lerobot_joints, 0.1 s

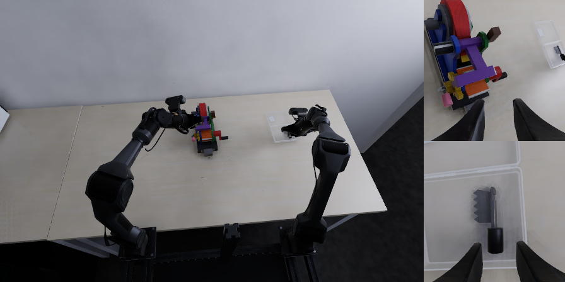R joints -14 130 -93 13 48 -23, 476 -377 37, 24 12 -96, 5 -99 -12, 29. L joints -19 97 -79 -29 43 3, 401 84 247, 47 -50 -73, -23 -87 45, 26. Camera -173 20 1005, 54 0 -84, -2 -100 -1
{"right_j1.pos": -13.9, "right_j2.pos": 129.5, "right_j3.pos": -93.2, "right_j4.pos": 13.3, "right_j5.pos": 48.3, "right_j6.pos": -23.4, "right_grip.pos": 29, "left_j1.pos": -19.3, "left_j2.pos": 96.8, "left_j3.pos": -79.0, "left_j4.pos": -29.4, "left_j5.pos": 42.6, "left_j6.pos": 2.6, "left_grip.pos": 26}

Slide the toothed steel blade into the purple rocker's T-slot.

{"right_j1.pos": -13.5, "right_j2.pos": 130.7, "right_j3.pos": -93.2, "right_j4.pos": 13.6, "right_j5.pos": 47.0, "right_j6.pos": -23.7, "right_grip.pos": 29, "left_j1.pos": -19.3, "left_j2.pos": 96.8, "left_j3.pos": -79.0, "left_j4.pos": -29.4, "left_j5.pos": 42.6, "left_j6.pos": 2.6, "left_grip.pos": 25}
